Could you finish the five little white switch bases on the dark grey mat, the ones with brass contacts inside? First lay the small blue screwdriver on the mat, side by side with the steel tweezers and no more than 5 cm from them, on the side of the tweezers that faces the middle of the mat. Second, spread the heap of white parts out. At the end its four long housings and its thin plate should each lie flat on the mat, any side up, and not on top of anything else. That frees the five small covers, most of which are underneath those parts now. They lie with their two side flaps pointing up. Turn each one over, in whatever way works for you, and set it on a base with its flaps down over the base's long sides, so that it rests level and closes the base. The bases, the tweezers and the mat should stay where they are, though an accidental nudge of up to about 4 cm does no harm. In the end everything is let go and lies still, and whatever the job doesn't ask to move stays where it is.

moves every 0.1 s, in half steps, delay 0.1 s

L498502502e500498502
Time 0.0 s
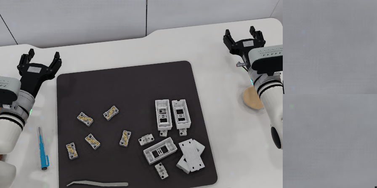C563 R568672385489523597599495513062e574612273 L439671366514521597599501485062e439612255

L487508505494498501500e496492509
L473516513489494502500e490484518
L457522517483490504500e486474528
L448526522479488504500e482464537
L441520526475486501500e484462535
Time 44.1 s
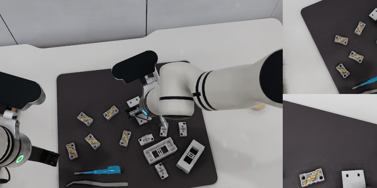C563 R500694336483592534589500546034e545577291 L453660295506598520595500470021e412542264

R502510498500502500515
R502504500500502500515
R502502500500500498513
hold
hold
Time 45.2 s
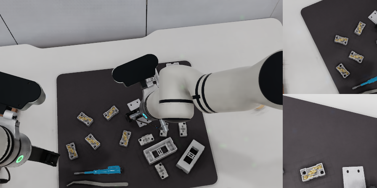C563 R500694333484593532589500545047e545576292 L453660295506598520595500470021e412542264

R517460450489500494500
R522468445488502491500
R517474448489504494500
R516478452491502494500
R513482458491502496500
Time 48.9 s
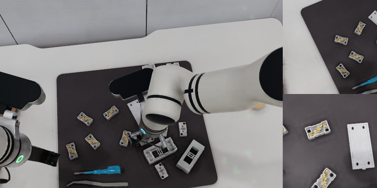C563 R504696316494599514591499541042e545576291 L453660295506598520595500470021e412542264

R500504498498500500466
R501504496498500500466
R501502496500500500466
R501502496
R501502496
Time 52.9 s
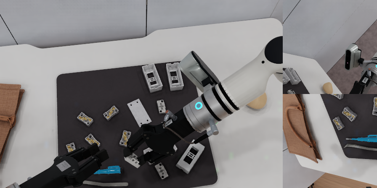C563 R496654292424554465564572472035e595585288 L484640292580516558552433447031e397579239

R515432514472516525490 L544468485516500463500
R518432520476516526490 L542470486517500467500
R520436521478514524490 L538474486517500471500
R519458516484512515490 L527482489511500478500
R515464516487510512490 L518490494505500485500
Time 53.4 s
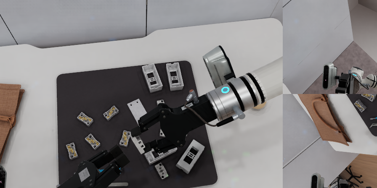C563 R500637295411529466543574449035e601589283 L494633288580485558533429437031e405598236

R514462513487508514490 L513492497504500489500
R513464515489508512490 L511492496504500491500
R510472512492506510490 L509492498504498493500
R508478510494504509490 L507494497
R506484510496504507490 L502498498
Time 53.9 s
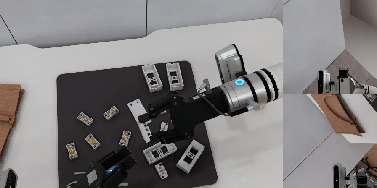C563 R502629297407517469533572440035e603591280 L497631287578477558527429435031e409604236

R505484507497504505490
R505484507497504505490
R505484507497504505490
R507484508495504505490
R507488508497504505490
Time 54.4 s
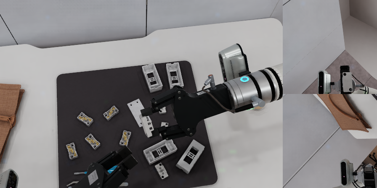C563 R503625298405512471529571436035e603591279 L497631287578476558527429435031e409604235

R505494507
R503498505
R502498502
R501498504
R499498504
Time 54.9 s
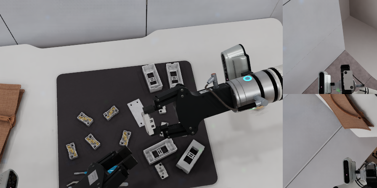C563 R504625299405510472527571434035e604592279 L497630287578476558527429435031e409604236

hold
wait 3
L506490511
L511480525
L518472539502502500500
L523470544
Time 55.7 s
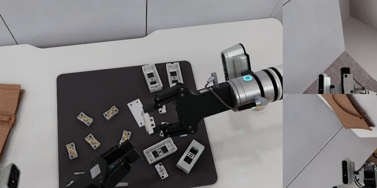C563 R503624299404510472526571435035e604592279 L498628290578476558527429435031e409603237

L521476533
L516486520
L512494513
L510494510
L509496508
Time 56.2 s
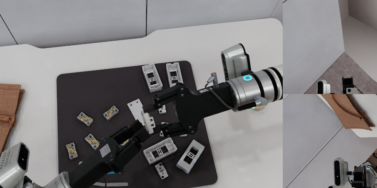C563 R503624299404510472526571435035e604592279 L502624297578476557527430434031e409601242

L510496508
L512496509
L509496506
L503498503500500498468
L502500502500500500468
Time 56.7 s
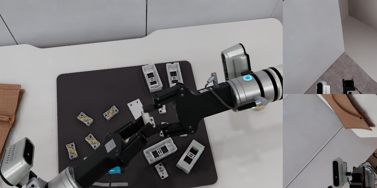C563 R503624299405510472526571435035e604592279 L504623298578476558527430434026e410601243

L502498498500500500480
L502498498500500500481
L502498498500500498481
L502498498500500498481
L503498497
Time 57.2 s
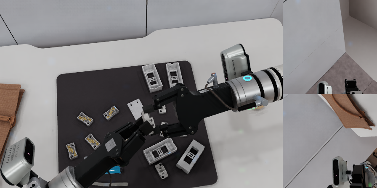C563 R503624299405510472526571435035e604592279 L504623299578476558527429434020e410601243

L501498496
L500496498
L500496498
L500498498
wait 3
R502500502500500500518
R502500502500500498518
R502502502500500498516
R500494490 L496510507
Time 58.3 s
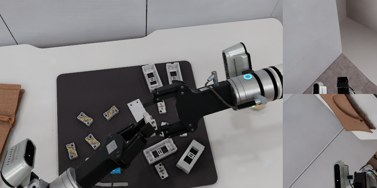C563 R504625300404511473526571434050e604592279 L505622297578474557525430433020e411602243

R500496492 L496508507
R499498494 L497506503
R499498496 L497504503
R518498504 L488502497
R539496510 L479502493
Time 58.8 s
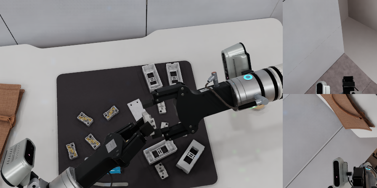C563 R504624299405510472527571435052e604591279 L504623298578475558526429434020e410601243

R559498521 L473504484497504503490
R569498523503500497500 L472508480497506505490
R544502516 L482504488
R517520508506500489480 L503516486494508507490
R504540501510498482480 L517530477487516512490
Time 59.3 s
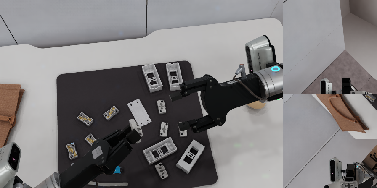C563 R516625303405513472529571436049e605589280 L499625295580479556526428435020e407598242

R491556496514498474488 L528536473484522515490
R477562493517496471500 L534536475486524517490
R481544492513496478500 L529526482491518512490
R480544496515496479500 L529528482489518512490
R477560493516496473500 L536538475484522515490
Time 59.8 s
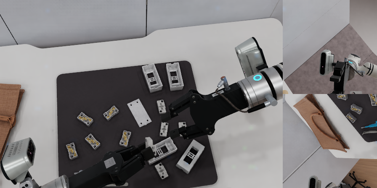C563 R512638301411536472546570445033e607585281 L506633289590495543525424440020e406592248

R480540496512498482500 L527524481491516512490
R485536501512498480500 L522528482492516517490
R489556502517496471500 L523542478487520522490
R487556503521494468500 L519550479486520526490
R488554508521494468500 L512552480490520528490
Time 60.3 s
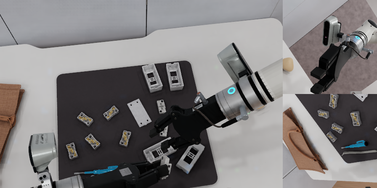C563 R508653300423559475563563454033e604579285 L512643284595514528528421446020e408586257

R490550510521494468500 L506552483491518531490
R489546512523494468500 L503552486491518531490
R493536515523492468500 L494552499491512533490
R496530520523492468500 L485552511495506534490
R495524523523492470500 L477552524496500536490
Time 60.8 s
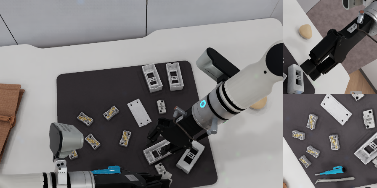C563 R509667302447583485582546465033e592568293 L512658281590542513543426448020e413577266

R492522519521490470500 L469552532498498536490
R494518519521490470500 L465546538499494535490
R494514517521488470500 L463546539499492535490
R496506520521488470500 L457540538497488534490
R500502520521490468500 L450532540497486532490
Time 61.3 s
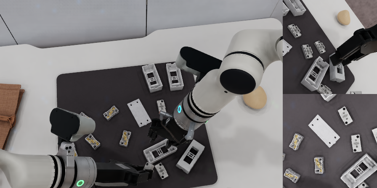C563 R512674307474597498594525475033e568554298 L503671290571569516567442453020e415571269

R496498511512492480500 L469516522498490518490
R496498509510490482500 L466516523498488518490e474528470
R511502517513496476500 L457522528497484522490
R504500511510496482500 L465518521498486518490
R497500503506494489500 L472516514499490516490
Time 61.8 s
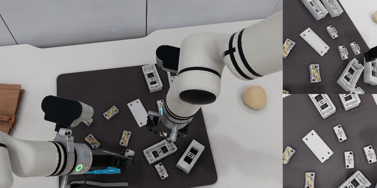C563 R514674312495599510598507481033e550549294 L493676298553582522582457463020e411574265

R503502505504498491500 L476512517499492514490e507504506
R503502503504498491500 L478512518499494512490
R502502502504498493500 L482508517500496510490
R502502500503498495500 L487506514500496508490
L489504512500496508490
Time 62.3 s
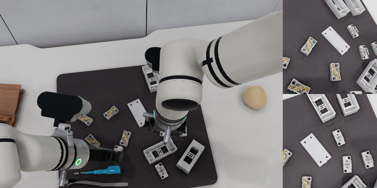C563 R514674313502599514599500483033e544550292 L487680302542588524589466469020e411576265

L490504510501496506490
L492504510501496506490
L490504510501496506490
L492504510501498506490
L494502509
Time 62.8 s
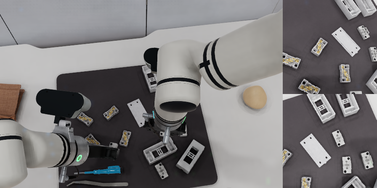C563 R514674313503599514599500483033e543550292 L484681304535590525592472473020e413577266

L499500504
hold
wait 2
L507506514
L513512525
L524520542
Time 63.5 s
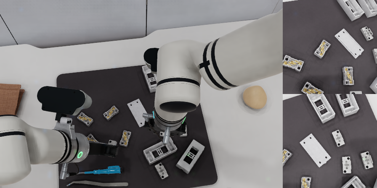C563 R514675313503599514599500483033e543550292 L484682306534590526592473473020e414577267

L529524547
L521516533
L517514526
L515520526
L514514519
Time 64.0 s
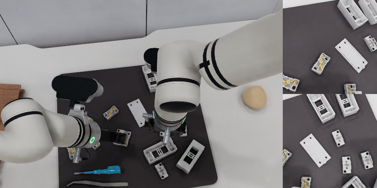C563 R514675313503599514599500483033e543550292 L488687315534590526592473472020e422579272

L509510508
L503510503
L503510503
L504510501
L502512500
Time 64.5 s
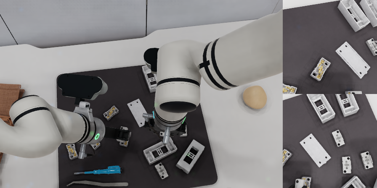C563 R514675313503599514599500483033e543550292 L490690317534590526592473472020e425581273

L500512498
L500508498
L502506498
L504504499
L507502497
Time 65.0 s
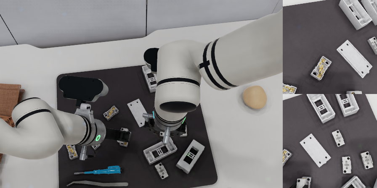C563 R514675313503599514599500483033e543550292 L490692317534590526592473473020e426583273

L504502499
L505500497
L503500497
L501500494
L503500495
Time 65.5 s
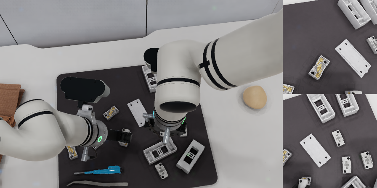C563 R514675313503599514599500483033e543550292 L491692316534590526592473473020e426583273

L503500497
L504502501
L506504499
L504504499
L504502499
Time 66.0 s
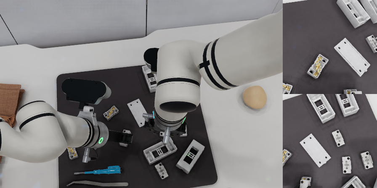C563 R514675313503599514599500483033e543550292 L491692316534590526592473473020e427584273

L506502499
L506504499
L506504499
L506502499
L504502499
L504502499
L504502499
L504502499
L504502499
L504502499
L504502499
L504502499
L504502499
L504502499
L504502499
L504500499
L504500499
L502494498
L500488500
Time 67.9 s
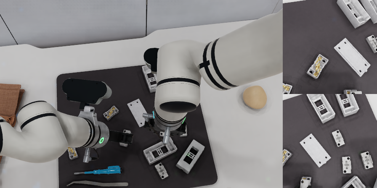C563 R514675313503599514599500483033e543550292 L491692316534590526592473473020e426584273

L494476490
L485468484
L479472475
L475478472
L479482473
